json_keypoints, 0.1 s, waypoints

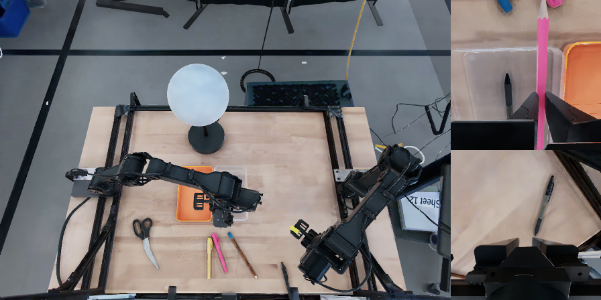R -213 -273 107, 4 -3 -100, -66 -75 0, 19. L -80 25 84, 1 4 -100, 1 100 4, 6. Camera -296 2 1033, 41 1 -91, 1 -100 -1
{"right": {"points": [-217.3, -269.7, 227.3, -200.0, -258.5, 107.4, -225.8, -288.2, 107.4]}, "left": {"points": [-80.4, 19.8, 203.7, -79.4, 38.1, 84.4, -79.7, 11.9, 83.3]}}

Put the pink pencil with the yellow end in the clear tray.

{"right": {"points": [-213.1, -277.7, 219.6, -183.9, -253.2, 99.6, -233.9, -310.3, 99.8]}, "left": {"points": [-71.3, 21.3, 201.9, -69.4, 35.2, 82.3, -69.7, 15.2, 81.6]}}
